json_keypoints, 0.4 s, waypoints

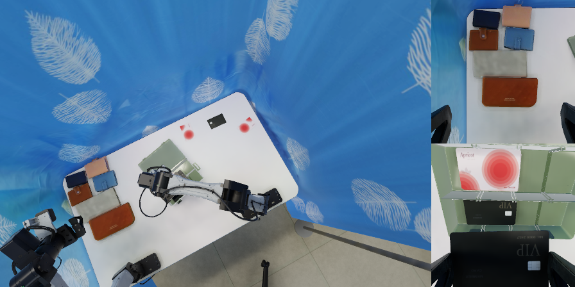R 234 -9 122, -3 -1 -100, 29 -96 0, 84. L 268 356 321, 48 0 -88, 1 -100 0, 98. Camera 106 -144 1192, 20 -9 -97, -46 -89 -1
{"right": {"points": [238.5, -7.4, 242.4, 219.7, 40.6, 122.2, 249.3, -58.9, 122.6]}, "left": {"points": [211.0, 355.5, 426.8, 268.7, 296.6, 321.5, 267.5, 414.8, 321.1]}}

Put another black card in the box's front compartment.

{"right": {"points": [239.3, 7.6, 191.9, 216.5, 52.3, 71.8, 241.8, -45.3, 73.0]}, "left": {"points": [211.0, 355.5, 427.0, 268.8, 296.6, 321.8, 267.6, 414.8, 321.4]}}
